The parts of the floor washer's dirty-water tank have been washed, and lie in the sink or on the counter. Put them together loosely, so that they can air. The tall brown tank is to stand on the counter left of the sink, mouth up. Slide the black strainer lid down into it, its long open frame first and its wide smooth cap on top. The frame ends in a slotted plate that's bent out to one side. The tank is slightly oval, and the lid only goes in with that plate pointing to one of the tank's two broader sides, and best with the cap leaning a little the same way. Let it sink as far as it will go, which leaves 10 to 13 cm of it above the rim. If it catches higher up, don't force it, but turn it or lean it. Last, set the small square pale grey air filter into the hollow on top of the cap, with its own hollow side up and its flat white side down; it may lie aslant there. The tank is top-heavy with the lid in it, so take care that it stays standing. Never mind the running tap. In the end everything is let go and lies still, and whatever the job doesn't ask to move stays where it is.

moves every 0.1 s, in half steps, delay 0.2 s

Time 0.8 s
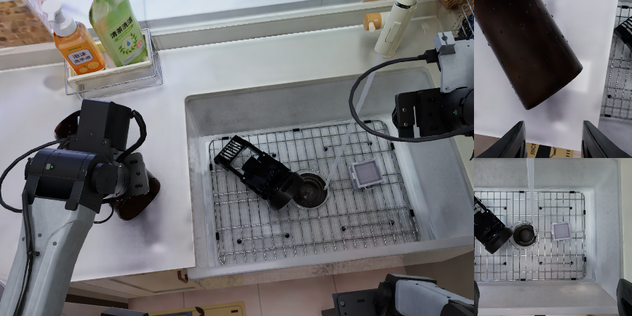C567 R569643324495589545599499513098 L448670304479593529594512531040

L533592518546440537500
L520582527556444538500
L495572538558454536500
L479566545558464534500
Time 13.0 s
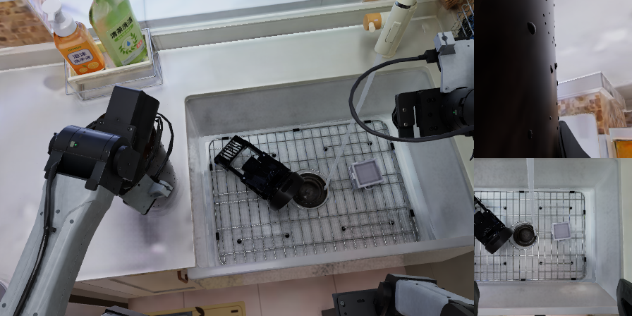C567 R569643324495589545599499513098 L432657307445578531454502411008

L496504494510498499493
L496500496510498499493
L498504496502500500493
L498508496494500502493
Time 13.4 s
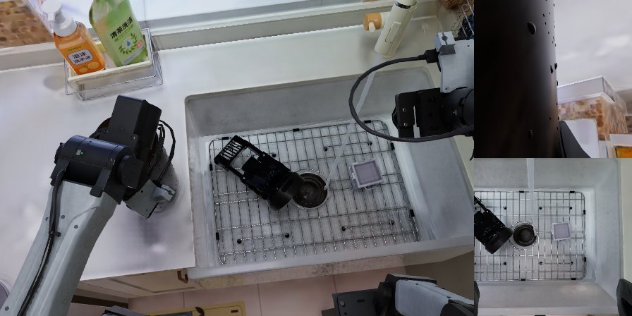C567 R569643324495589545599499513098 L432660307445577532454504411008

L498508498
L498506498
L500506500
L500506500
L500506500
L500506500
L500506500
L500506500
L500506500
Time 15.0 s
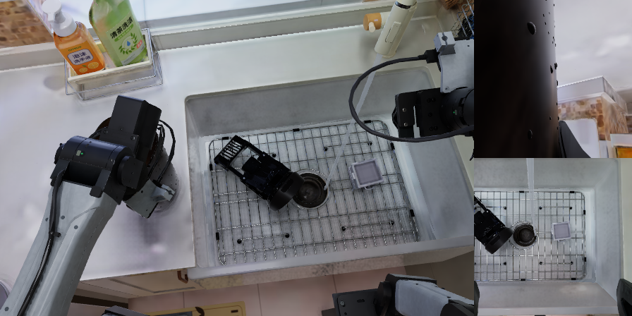C567 R569643324495589545599499513098 L432661307445577531454503411022

L500500496500500500526
L500498496502500500517
L500496496502500500505
L500496496
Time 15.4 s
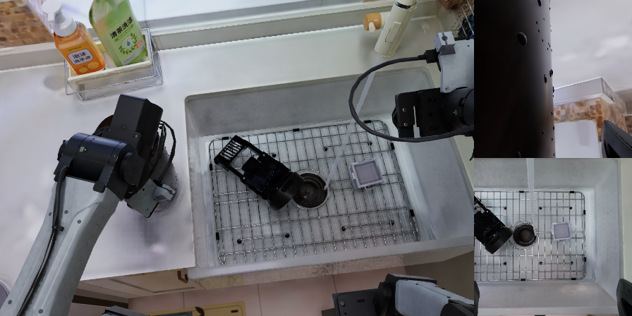C567 R569643324495589545599499513098 L432662307444578530454502411071

L500496496
L500496496
L510476499502502498500
L522456503502504496500
L521436511508500495500
L521430515514498495500
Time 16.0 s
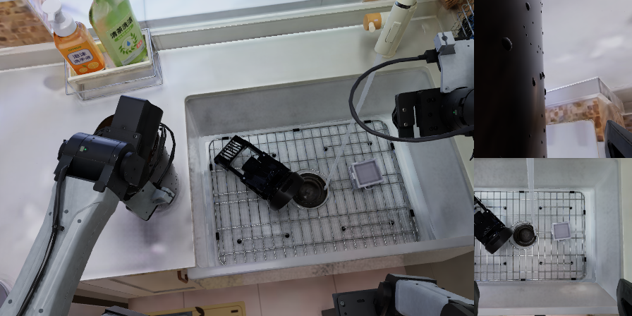C567 R569643324495589545599499513098 L432660305444578527454497411072

L513426513516498501500
L509418515517500509500
L530410530527510520500
L555406544534522528500
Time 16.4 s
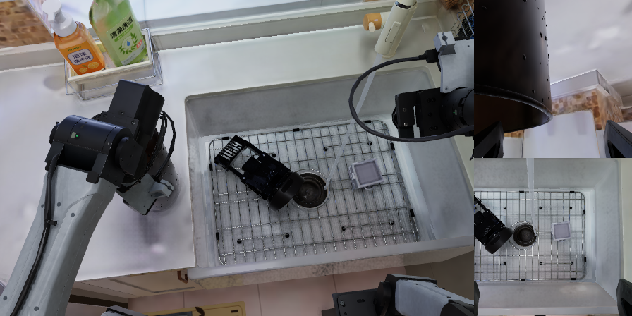C567 R569643324495589545599499513098 L433650306443577528454498411072

L592412558542528533500
L614416564546530537500
L630434563548526533500
L638446559548522527500
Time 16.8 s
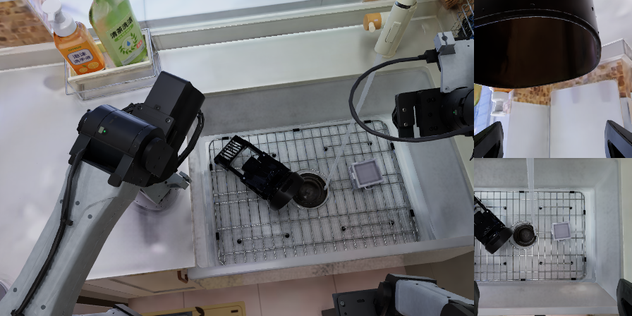C567 R569643324495589545599499513098 L448639315439562550438502422072

L635472553549510509500
L633494551551502493500
L622544540539488462500
L618586534528478436500
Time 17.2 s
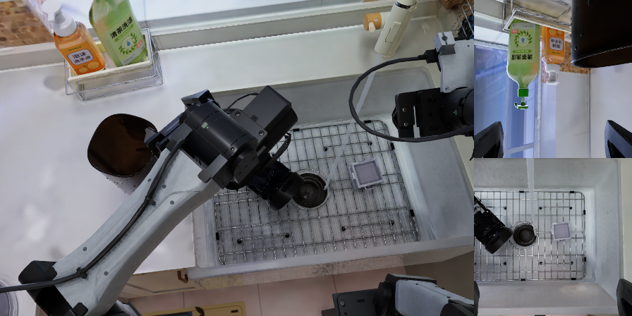C567 R569643324495589545599499513098 L472639323440545566428505431072

L605614525523464421500
L597628516516456415500
L588632510514446415500
L582632507512442415500
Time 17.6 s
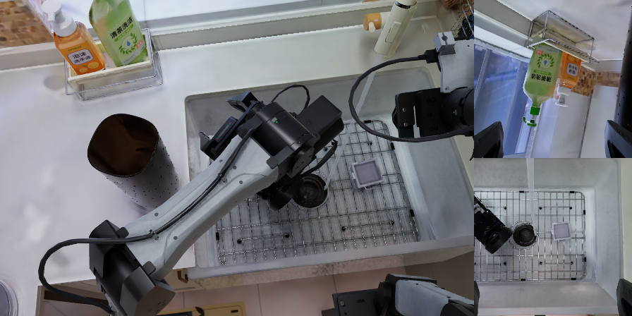C567 R569643324495589545599499513098 L487657329443554562443529423072

L576630505510436416500
L570630505505430418500
L572630499503428422500
L572630497501426426500
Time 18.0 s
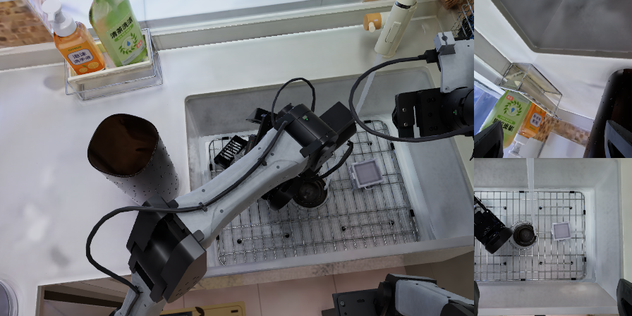C567 R569643324495589545599499513098 L498680329449572548480544413072

L577628493497424430500
L581628491495424431500
L583626491494422435500
L583624489490422439500
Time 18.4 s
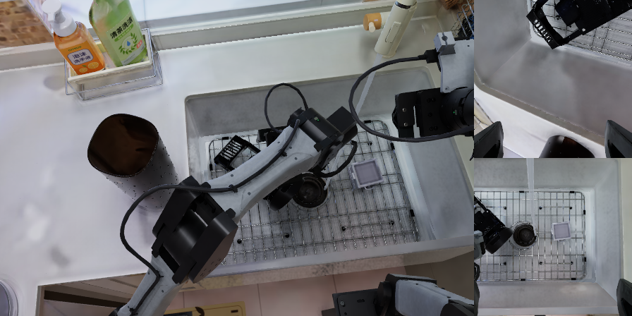C567 R569643324495589545599499513098 L508703328460586530525542413072

L581614491490426443500
L578604495489432447500
L566582502493446455500
L556566508496458464500
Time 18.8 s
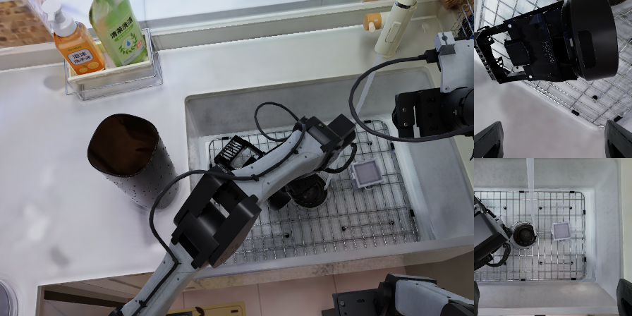C567 R569643324495589545599499513098 L518725326474596514562527426072

L534550506498474476500
L516544501497486486500
L506532498496492494500
L500524496496494496500
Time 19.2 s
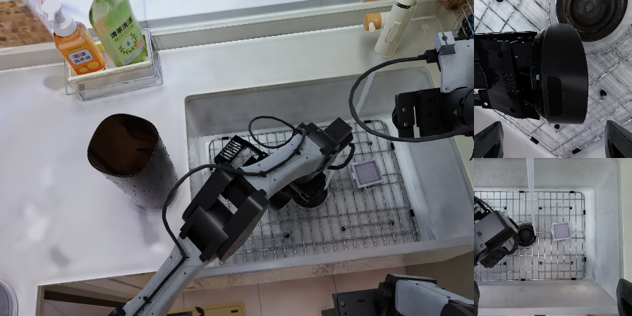C567 R569643324495589545599499513098 L524734327485598510575518437072

L502516498496496496500
L504510498498496496500
L506508500498496496500
L506508500498496496500
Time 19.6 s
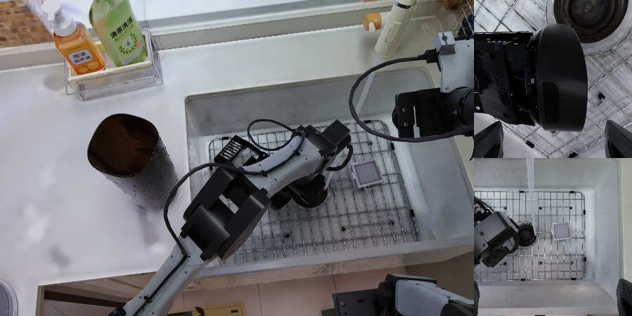C567 R569643324495589545599499513098 L523736327485598509576518437072

L506508500498496496500
L506508500498496496500
L506508500498496496500
L506506500
L506502502
L506498504
L504498506
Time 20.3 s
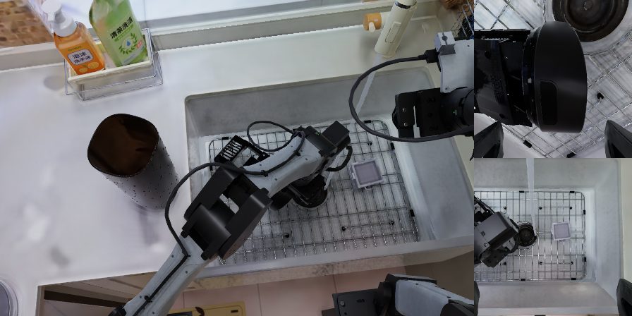C567 R569643324495589545599499513098 L523737326485599508577517438072

L504498506
L504498506
L506498504
L506498504
L506498504
L506498504
L501512510506502496500
L497524514510504497500
L484546505504504502500
L476556500500504506500
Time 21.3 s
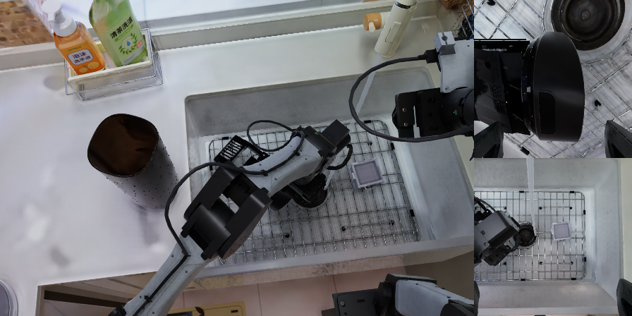C567 R569643324495589545599499513098 L525739328489599511578516439072

L480554503500504506500
L478550499497504508500
L480532493495504508500
L485516491496504506500
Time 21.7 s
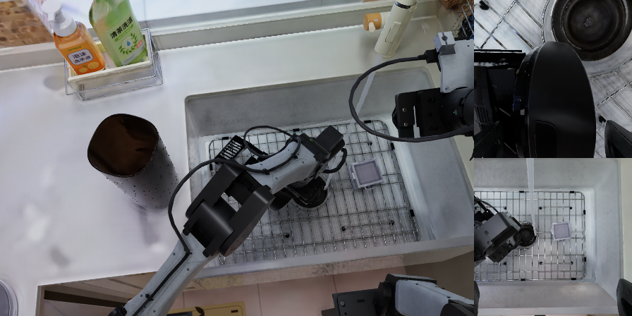C567 R569643324495589545599499513098 L524746329489599512578516440072

L488506493
L490504493
L490502493
L490502493
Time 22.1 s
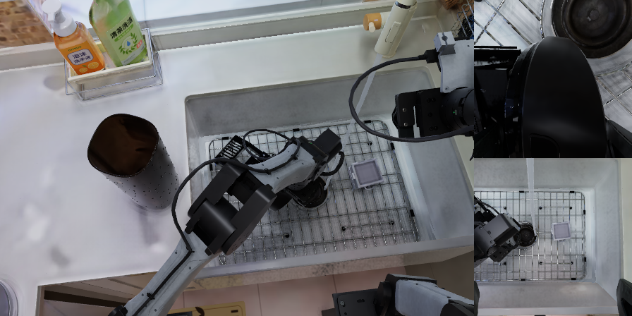C567 R569643324495589545599499513098 L522749328488599510578516440072

L490504493
L490502493
L490502493
L490502493
L490502495
L490502495
L492502495
L492502495
L492502495
L492502495500504502460
L492502495498504502460
L495504492496504502460
L497504488494504502460
L497504488496504500460
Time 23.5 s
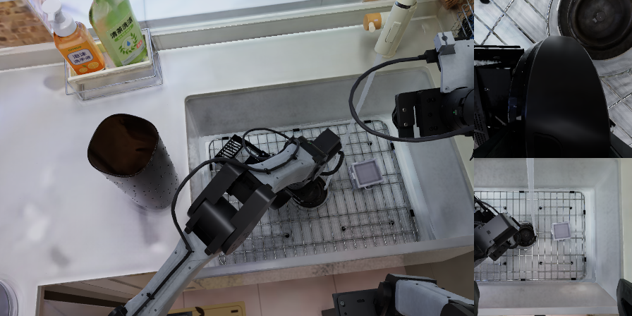C567 R569643324495589545599499513098 L522749329487598512578518440051

L499504490496504500460
L495504488494504502490
L495504488494504500490
L497504488
L497504488494504502490
L497504488494504502490
L497504488
L499504490
L499504490
L499504490
L499504490
L499504490
L499504490
L499504490
L499504490
L499504490
L499504492
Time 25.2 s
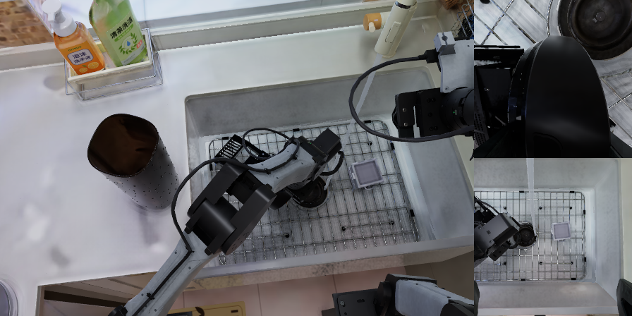C567 R569643324495589545599499513098 L522749329487598512577518439051

L500460506502500498490
L501416520508500499490
L503382512505498488490
L517350515506496474490
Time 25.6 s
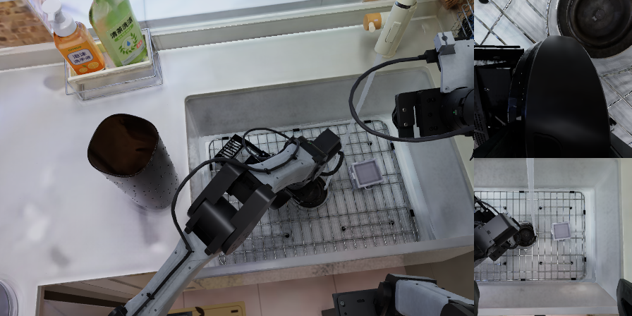C567 R569643324495589545599499513098 L520749328484598509576518438051

L527304520511490457490
L525278520513486449490
R502528504492510495500 L517270515514480443490
R505558510484520493500 L507274509512476441490
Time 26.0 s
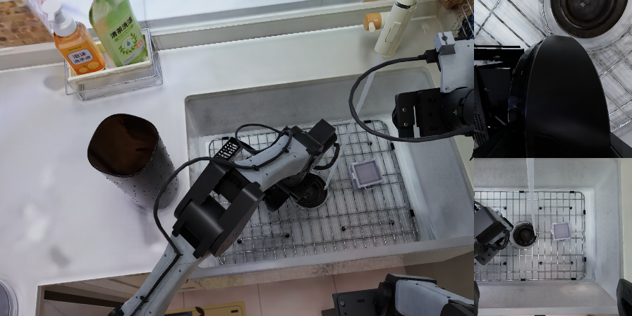C567 R569643324495589545599499513098 L520731326497600505580505440051

R505588510477534490500 L496284502510474441490
R507602511475544486500 L490290495508472442490
R511618509475558480500 L485290491508470442490
R516626507478568474500 L481288489510468441490
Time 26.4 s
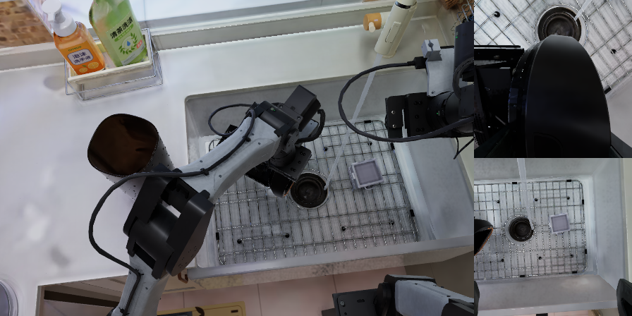C567 R568655326502593536600497504098 L519703327522597508585485450051

R522636505482574467500 L473286486512466441490
R526638508489578459500 L467288482510466441490
R530636508499578454500 L463280484512466441490
R531634510507578448500 L461272481514468439490
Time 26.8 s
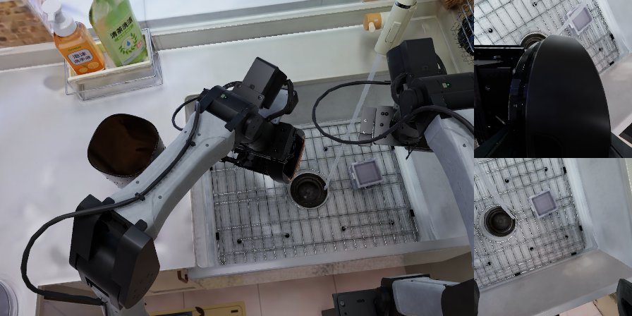C567 R568678327524595519595481476098 L514676327545588517585463463051

R531632512518574445500 L457272479516468439490
R531630514526570444500 L454268475518468437490
R531628516538564444500 L448266466518470439490
R531624518546558443500 L443270460516470439490
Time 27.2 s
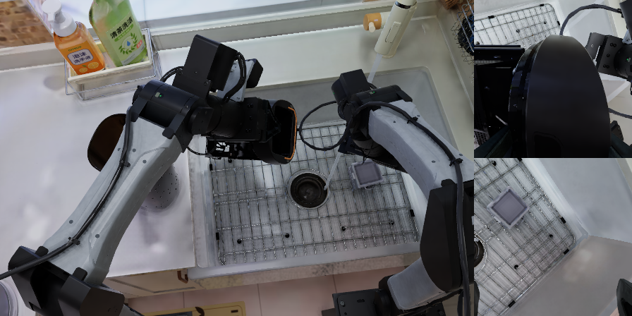C567 R570700329547588508578463449098 L507654326559576526581446477051

R523614540560552448500 L441276456518472441490
R514604559571546453500 L435282448516472441490
R512598561577538459500 L432288439516474443490
R512596561581534461500 L428292433516474445490
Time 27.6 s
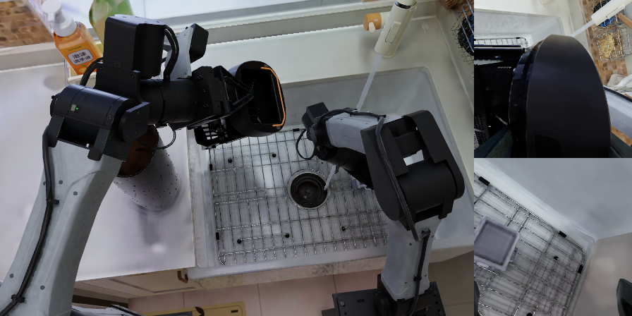C567 R572728334572569507546460421098 L494625325570557543566425490051

R513592545572528469500 L425300427516472447490
R510590537566522474500 L421310421515470449490
R508574525551514479500 L411328418511464451490
R507564514539508481500 L405344418507458454490
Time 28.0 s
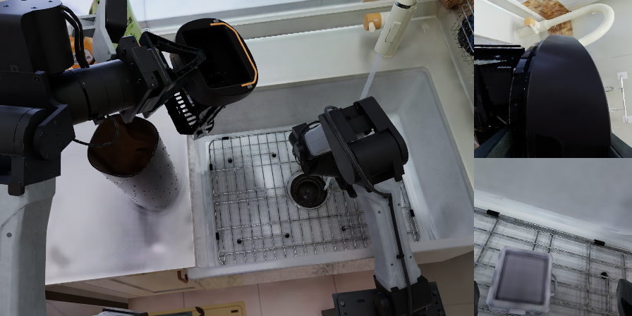C567 R574748340583554515528484405098 L479601322571539559547412501051

R505544508527502484500 L397374425501450458490
R501530508519500487500 L394398435498444464490
R497510510513498491500 L398428443498442472490
R495502512509496493500 L405444450499442478490
